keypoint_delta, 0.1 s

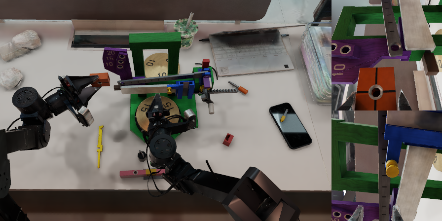R -17 674 401, -5 -1 100, 9 100 1, 27. L -198 669 455, 82 -1 57, 2 100 -2, 37. Camera 862, 1 88 48, 100 -1 0

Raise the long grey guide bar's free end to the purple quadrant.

R496501525500499500502508499 L510498501504485495505512493
